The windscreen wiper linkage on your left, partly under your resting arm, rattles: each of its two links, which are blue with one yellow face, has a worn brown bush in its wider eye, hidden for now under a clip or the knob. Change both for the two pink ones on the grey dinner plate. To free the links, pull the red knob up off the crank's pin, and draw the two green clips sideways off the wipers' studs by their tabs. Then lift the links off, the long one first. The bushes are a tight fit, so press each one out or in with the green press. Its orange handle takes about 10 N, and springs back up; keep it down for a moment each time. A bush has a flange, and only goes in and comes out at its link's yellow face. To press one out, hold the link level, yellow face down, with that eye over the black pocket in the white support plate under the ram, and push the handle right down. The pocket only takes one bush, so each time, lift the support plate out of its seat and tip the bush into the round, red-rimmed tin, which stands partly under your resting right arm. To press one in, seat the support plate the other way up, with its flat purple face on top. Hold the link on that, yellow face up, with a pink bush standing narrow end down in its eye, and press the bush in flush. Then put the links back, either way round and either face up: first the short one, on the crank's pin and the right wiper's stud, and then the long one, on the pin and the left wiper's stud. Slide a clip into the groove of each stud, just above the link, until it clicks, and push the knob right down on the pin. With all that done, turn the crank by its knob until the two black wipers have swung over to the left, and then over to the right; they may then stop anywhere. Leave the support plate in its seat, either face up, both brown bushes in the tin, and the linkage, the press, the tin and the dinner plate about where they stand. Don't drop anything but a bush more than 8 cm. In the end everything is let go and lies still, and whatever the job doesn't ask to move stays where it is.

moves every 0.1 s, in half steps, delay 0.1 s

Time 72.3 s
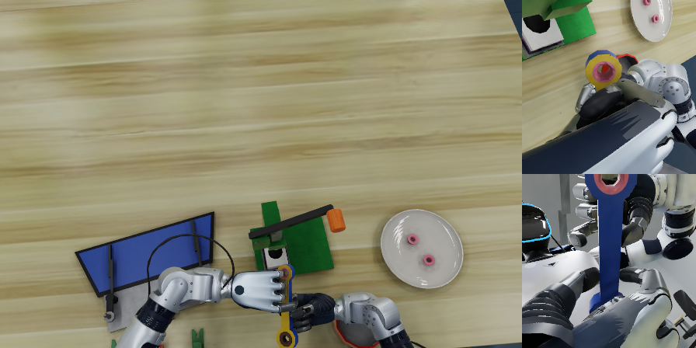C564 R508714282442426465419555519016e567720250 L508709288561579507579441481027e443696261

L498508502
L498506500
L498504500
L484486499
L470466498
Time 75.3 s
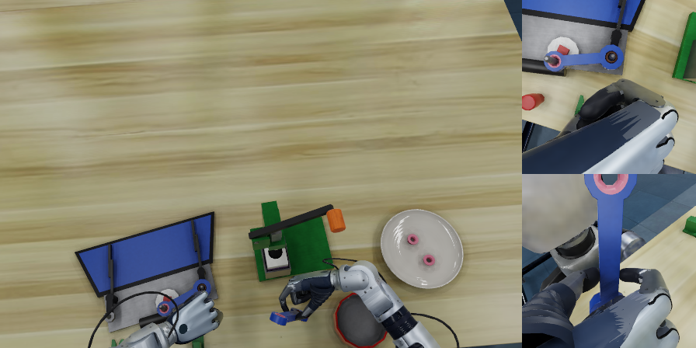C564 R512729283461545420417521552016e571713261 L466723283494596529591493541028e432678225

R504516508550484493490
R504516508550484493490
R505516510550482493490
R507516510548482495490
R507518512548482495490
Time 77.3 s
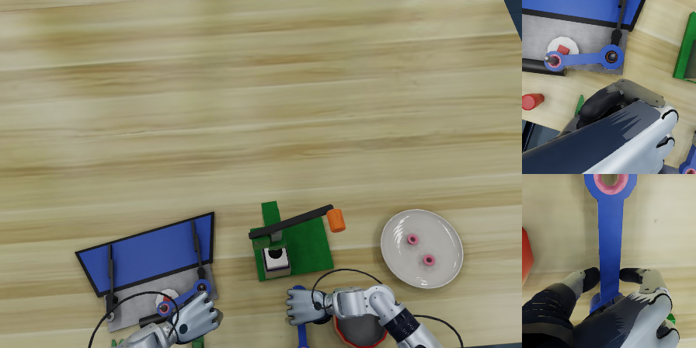C564 R517750285494600507400494493016e573713260 L466724283494596529591493541028e432678225

R498514502
R500516504
R500516504
R500510504
R498504504
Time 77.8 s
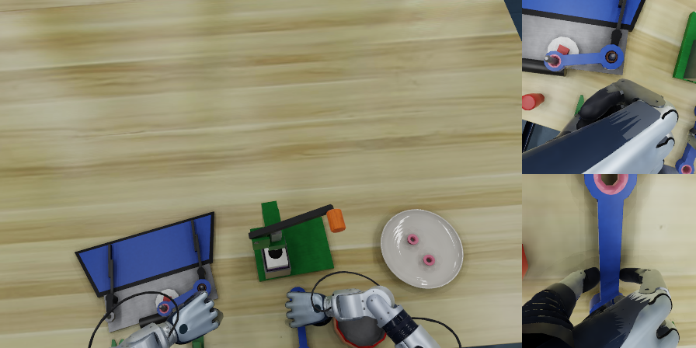C564 R517753285493599508401494491016e572713259 L466724283494596529591493541028e432678225

R498500504
R498498504
R500498504
R500498504
R498498504
R500498504
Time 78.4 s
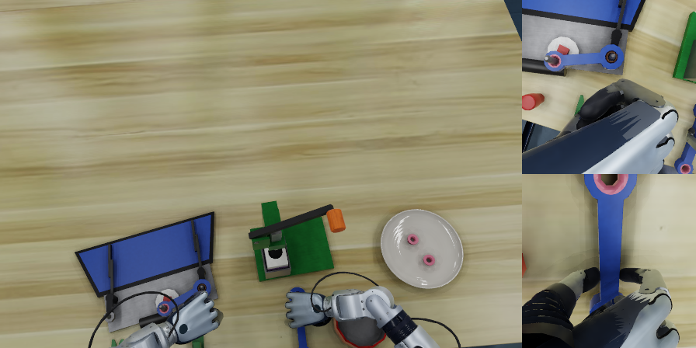C564 R517753285493599508401494491016e572714259 L466724283494596529591493541028e432678225

hold
hold
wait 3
R500500500500500498519
R500500500500500500519
R500498500500500500513
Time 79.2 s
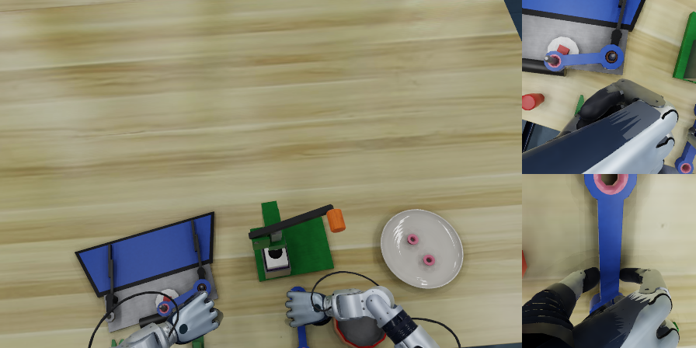C564 R517753285493599508401494492025e572714259 L466724283494596529591493541028e432678225

hold
hold
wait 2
R500478500498500502500
R500456500496502502500
R498444498485510511500
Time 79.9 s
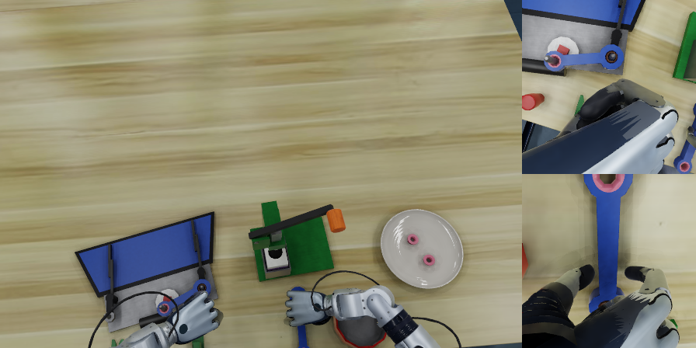C564 R517750286493599508400493493027e573713259 L466724283494596529591493541028e432678225

R496442494475516519500
R496434494467520526500
R496424494465522528500
R494422492469518526500 L526512499500506498500
R494426492473516522500 L554524495500512496500
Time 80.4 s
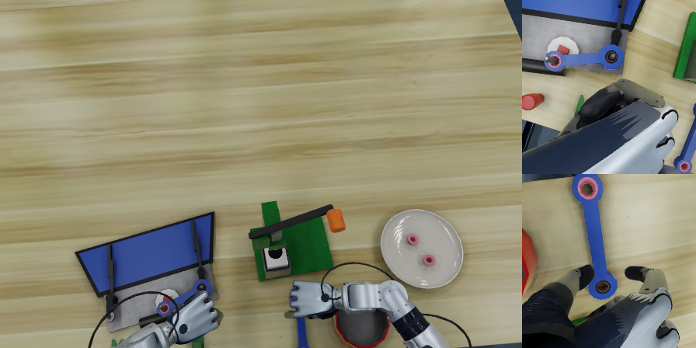C564 R516736285477597490403478508027e576711260 L467724283495596529591493541028e432679226

R494432492475514519500 L574536490498516496500
R496452496483510513500 L553534485496510496500
R496450496483508515500 L555538481494510496500
R498444498481510515500 L561538483494512496500
R496430498479512517500 L579538488496518494500
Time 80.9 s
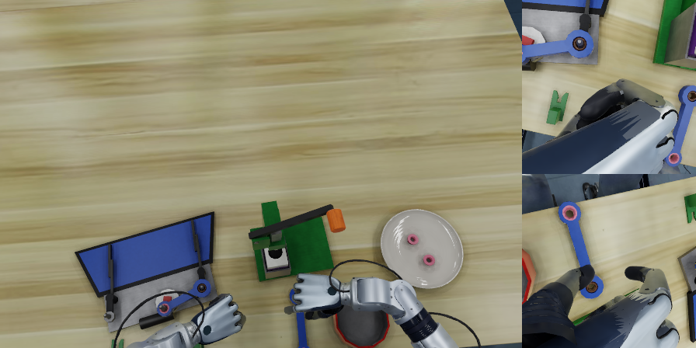C564 R515725284466592480406470518027e578709259 L479729283500595531594490533028e432684231

R496448500485508513500 L555534483492514498500
R496446500485508513500 L557534479492514500500
R498440502483510513500 L561534483494512502500
R498426500479512517500 L581532485496516498500
R498446502485508513500 L555526485496514500500
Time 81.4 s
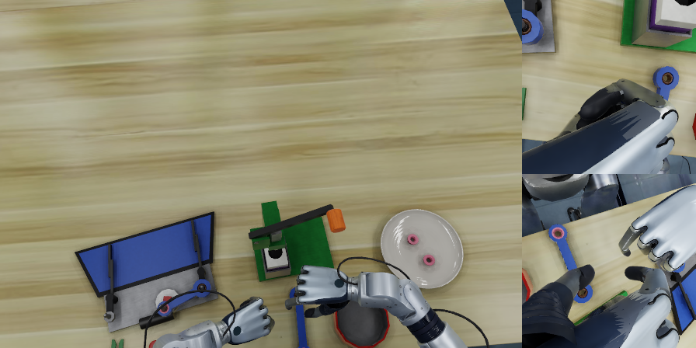C564 R514711284455584471412463529027e580706260 L494735282505595529596488524028e436698237

R498446502483508513500 L555528485496512502500
R500440504481508513500 L561530487498512504500
R500428504479510515500 L581530487498516502500
R500448504485508513500 L555526487498514504500
R500444506483510513500 L547538485496514506500
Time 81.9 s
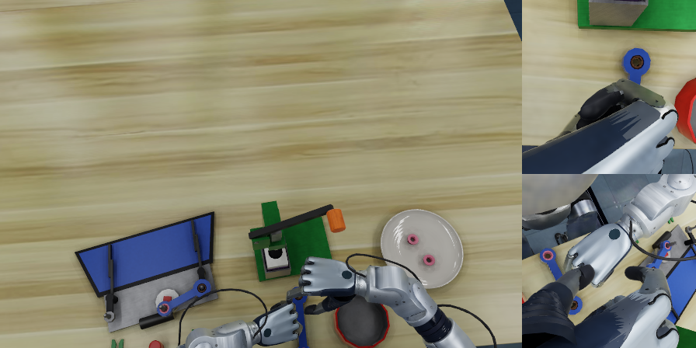C564 R513697284444573462418458540027e582702261 L509740280507596527598488515028e445710244

R500434508479510515500 L545552487498514508500
R500428508477512517500 L551556487498516508500
R503426510473512520500 L531538488500512508500
R503422512471514520500 L516516491500508504500
R503432514477512517500 L508502494
